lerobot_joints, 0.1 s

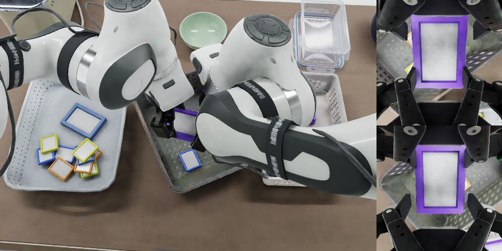R joints 15 -1 27 -127 15 138 -46, 403 8 134, 5 26 -96, 98 -19 0, 87. L joints -38 -4 -2 -127 -11 127 71, 415 62 136, -3 -17 -99, -98 19 -1, 66. Camera 11 -2 858, 48 4 -88, 8 -100 -1
{"right_j1.pos": 14.8, "right_j2.pos": -1.0, "right_j3.pos": 26.6, "right_j4.pos": -127.3, "right_j5.pos": 14.8, "right_j6.pos": 137.9, "right_j7.pos": -46.2, "right_grip.pos": 100, "left_j1.pos": -38.2, "left_j2.pos": -3.6, "left_j3.pos": -2.5, "left_j4.pos": -126.8, "left_j5.pos": -11.4, "left_j6.pos": 127.5, "left_j7.pos": 70.5, "left_grip.pos": 75}

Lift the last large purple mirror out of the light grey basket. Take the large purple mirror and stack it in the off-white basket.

{"right_j1.pos": 14.8, "right_j2.pos": -1.0, "right_j3.pos": 26.6, "right_j4.pos": -127.3, "right_j5.pos": 14.8, "right_j6.pos": 137.8, "right_j7.pos": -46.2, "right_grip.pos": 57, "left_j1.pos": -38.2, "left_j2.pos": -3.6, "left_j3.pos": -2.5, "left_j4.pos": -126.8, "left_j5.pos": -11.4, "left_j6.pos": 127.5, "left_j7.pos": 70.5, "left_grip.pos": 57}
